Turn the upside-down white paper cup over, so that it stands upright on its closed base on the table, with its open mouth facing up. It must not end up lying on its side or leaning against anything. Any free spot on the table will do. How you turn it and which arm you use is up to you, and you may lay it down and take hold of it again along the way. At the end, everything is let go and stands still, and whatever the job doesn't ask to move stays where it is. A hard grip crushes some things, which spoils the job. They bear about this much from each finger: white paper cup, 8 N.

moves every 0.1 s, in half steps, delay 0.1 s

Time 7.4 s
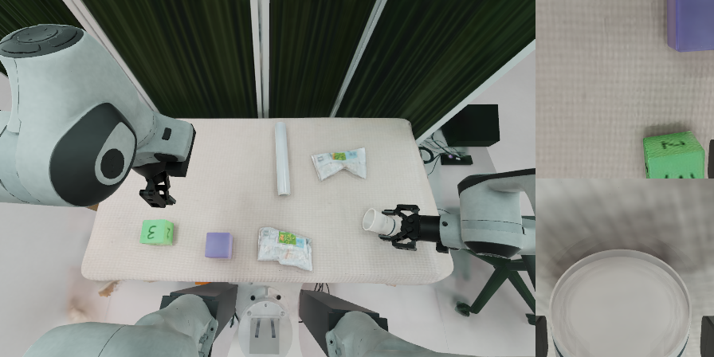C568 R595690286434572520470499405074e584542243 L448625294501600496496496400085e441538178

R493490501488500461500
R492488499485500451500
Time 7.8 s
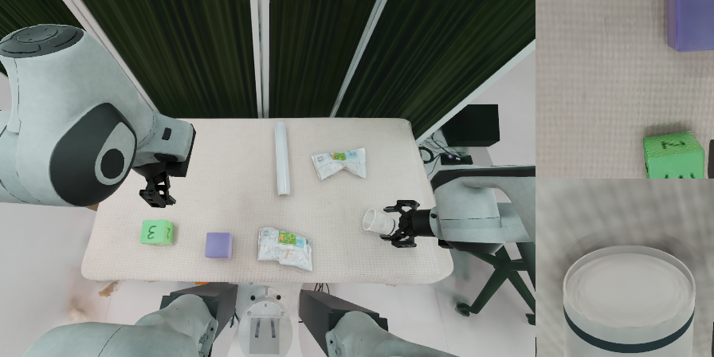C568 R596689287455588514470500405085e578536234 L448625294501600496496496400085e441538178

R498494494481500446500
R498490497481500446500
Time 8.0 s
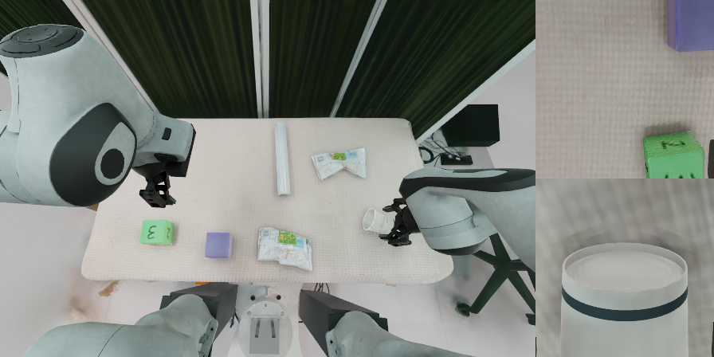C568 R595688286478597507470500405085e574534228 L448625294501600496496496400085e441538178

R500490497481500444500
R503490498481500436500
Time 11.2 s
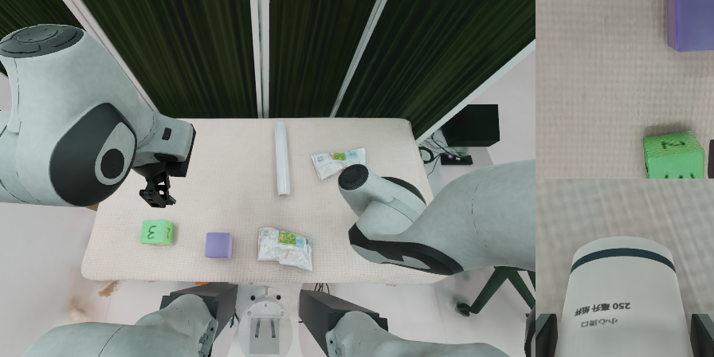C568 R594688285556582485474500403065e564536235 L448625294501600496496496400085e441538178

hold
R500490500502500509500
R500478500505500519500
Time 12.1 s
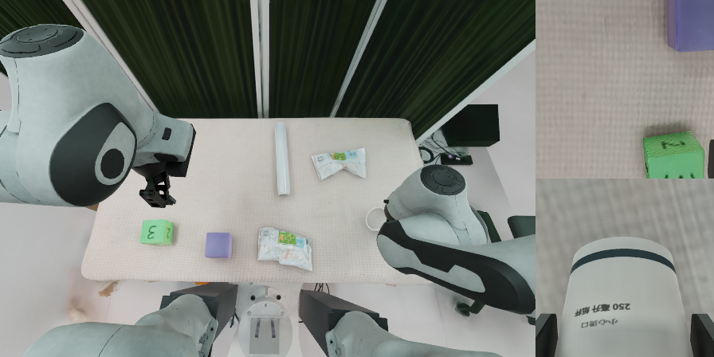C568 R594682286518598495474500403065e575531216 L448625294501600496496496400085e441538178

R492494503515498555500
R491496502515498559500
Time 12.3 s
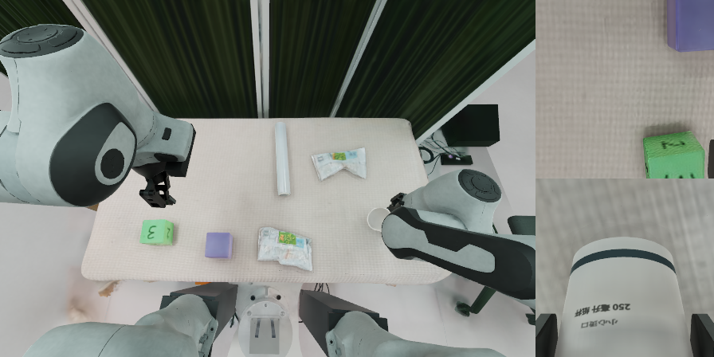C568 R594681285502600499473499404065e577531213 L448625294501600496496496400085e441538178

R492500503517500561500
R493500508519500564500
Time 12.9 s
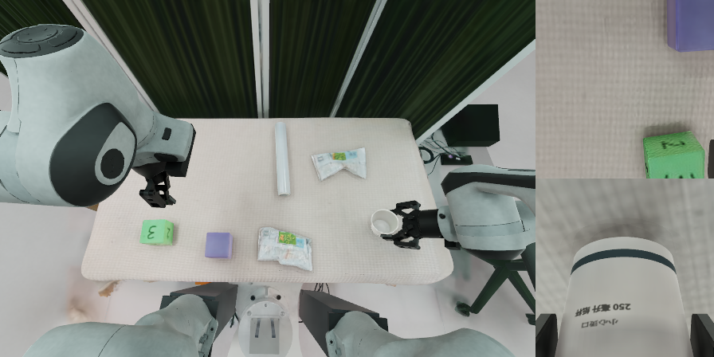C568 R592682284444582513474497403065e574535231 L448625294501600496496496400085e441538178

R502524509513500533500
R499522508506500518500
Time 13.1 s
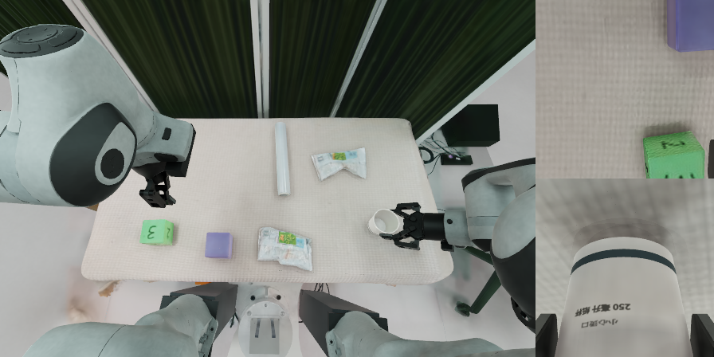C568 R593684285432571518474499403065e570542247 L448625294501600496496496400085e441538178

R495516509503500508500
R496514505
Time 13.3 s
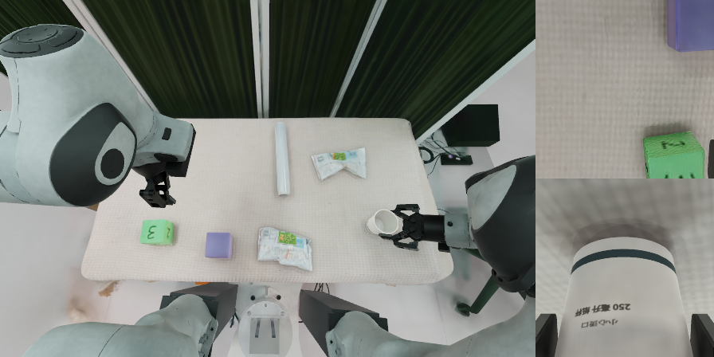C568 R592686285428567519474500403065e571546252 L448625294501600496496496400085e441538178

R501508502
hold
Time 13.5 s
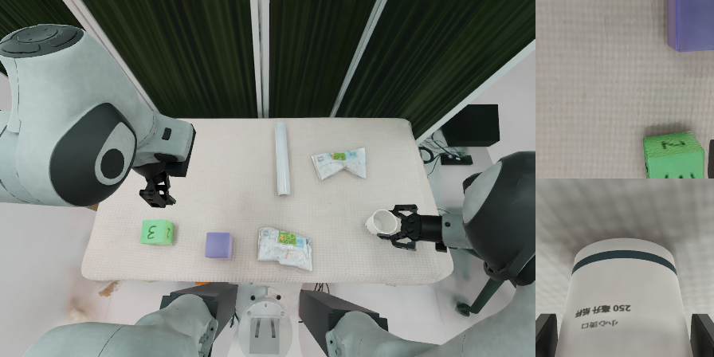C568 R592687285428567519474500403065e571547254 L448625294501600496496496400085e441538178

hold
hold
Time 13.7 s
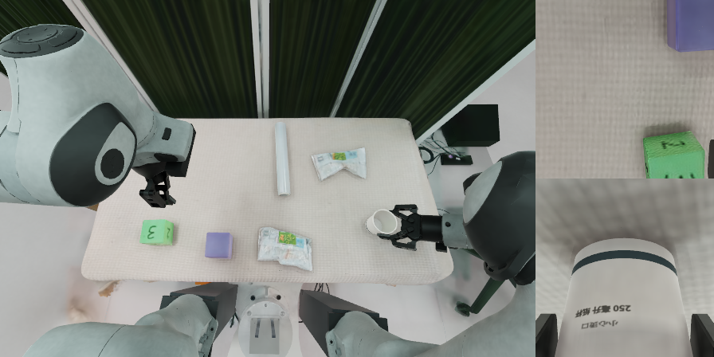C568 R592687286428566519474500403065e572547254 L448625294501600496496496400085e441538178

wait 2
R500500500500500500520
R500500500500500500520
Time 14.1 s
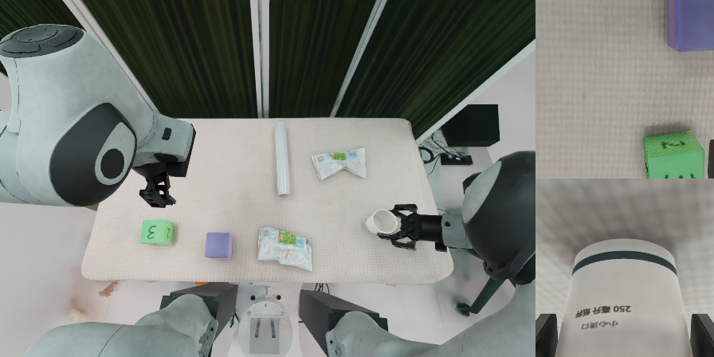C568 R592687286428566519474500403065e572547254 L448625294501600496496496400085e441538178

R506494498500500500517
R512488499500500500509
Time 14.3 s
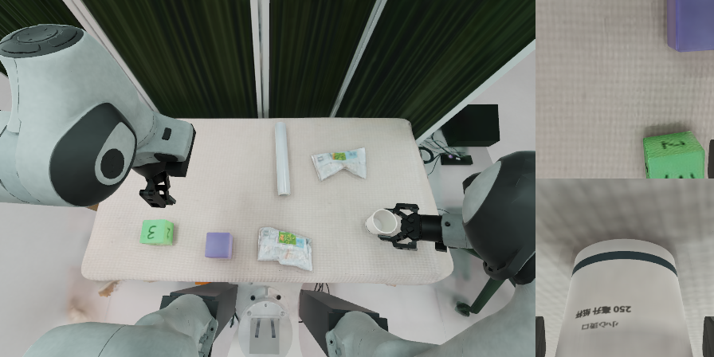C568 R592687286428566519474500403080e572547254 L448625294501600496496496400085e441538178

R529468492
R543452487
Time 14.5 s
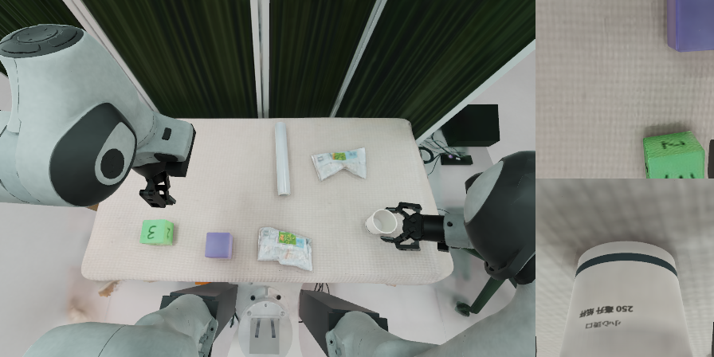C568 R594686286428567519474500403085e572547253 L448625294501600496496496400085e441538178

R558440483
R561438481
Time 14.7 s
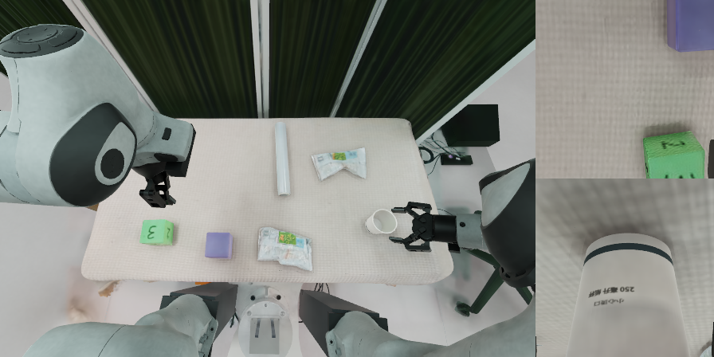C568 R598682285428567519474500403085e573545251 L448625294501600496496496400085e441538178

R552444482
R543448487
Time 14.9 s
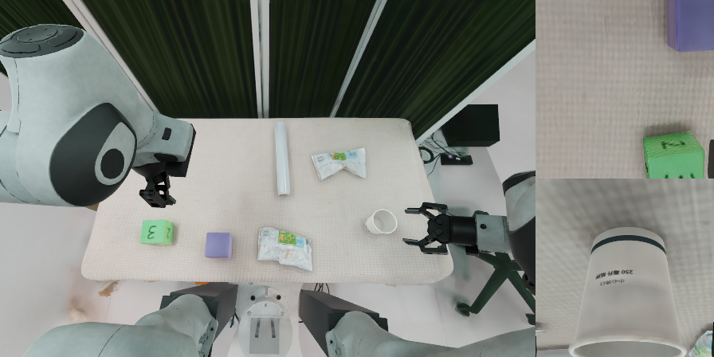C568 R605676283428567520474500404085e576543247 L448625294501600496496496400085e441538178

R525466490
R515478493
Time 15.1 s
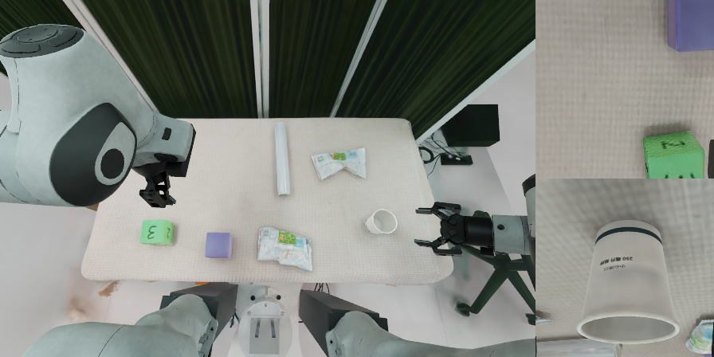C568 R610670282428567520474500403085e577541244 L448625294501600496496496400085e441538178

R504492495e507494487
R500496497e507494487
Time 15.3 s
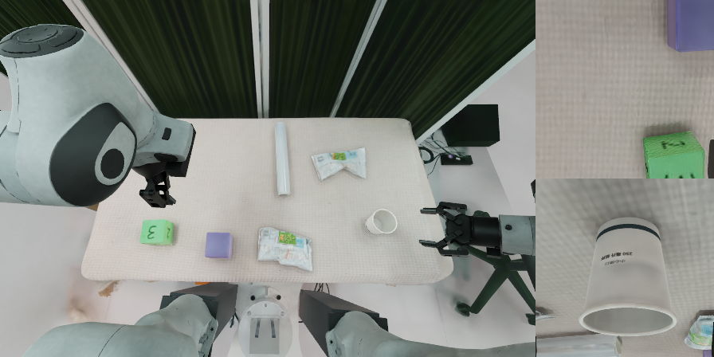C568 R612669281428567520474500403085e578541243 L448625294501600496496496400085e441538178

hold
hold
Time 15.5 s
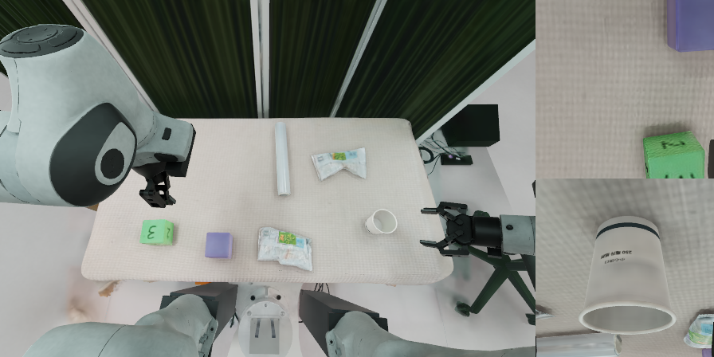C568 R612668281428566519474500403085e578540242 L448625294501600496496496400085e441538178

hold
hold
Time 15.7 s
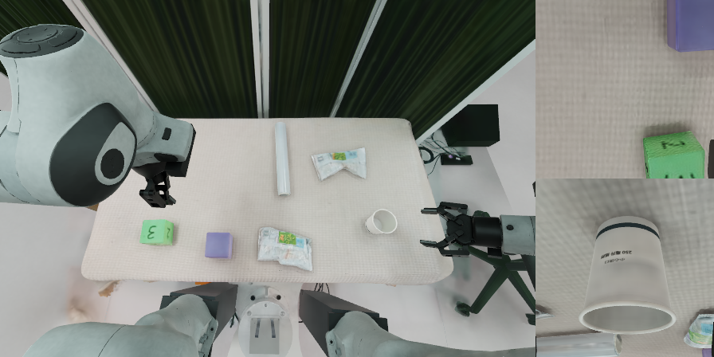C568 R612668281428566520474500403085e579540242 L448625294501600496496496400085e441538178

hold
hold
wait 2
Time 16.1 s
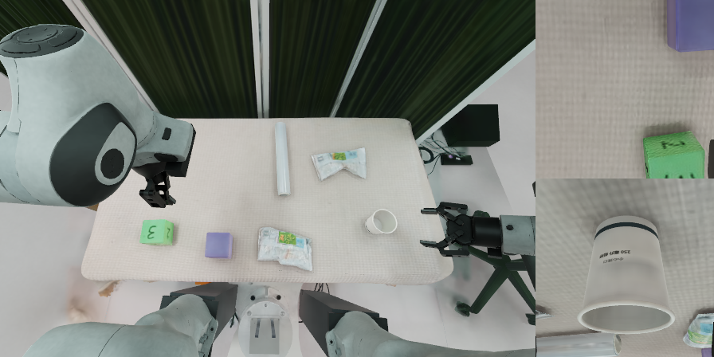C568 R612668281428566519474500403085e579540241 L448625294501600496496496400085e441538178

hold
hold
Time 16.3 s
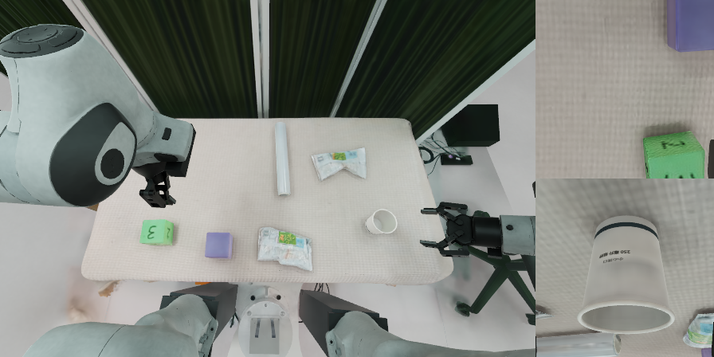C568 R612668281428566519474500403085e579540241 L448625294501600496496496400085e441538178

hold
hold
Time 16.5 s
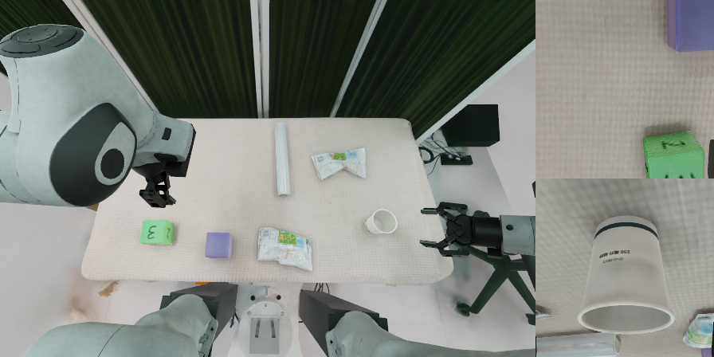C568 R612668281428566519474500403085e579540241 L448625294501600496496496400085e441538178

hold
hold
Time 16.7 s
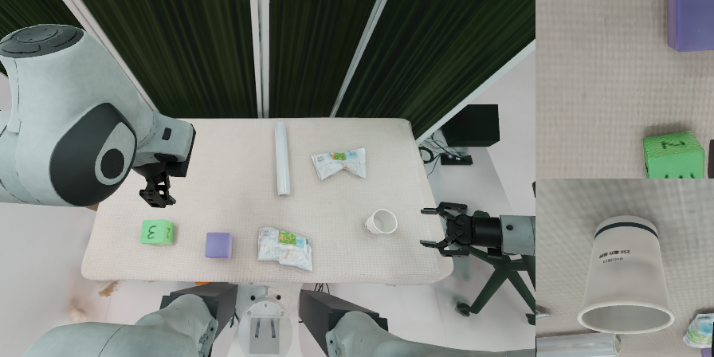C568 R612668281428566519474500403085e579540241 L448625294501600496496496400085e441538178

hold
hold
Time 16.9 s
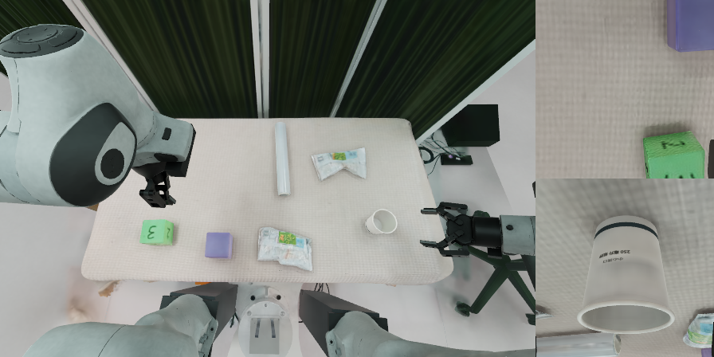C568 R612668281428566519474500403085e579540241 L448625294501600496496496400085e441538178

hold
hold
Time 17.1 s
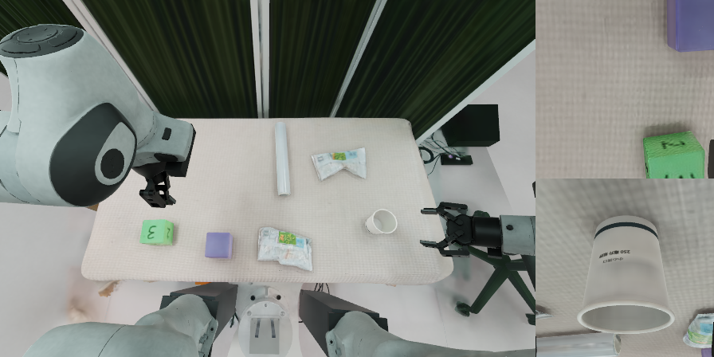C568 R612668281428566519474500403085e579540241 L448625294501600496496496400085e441538178

done
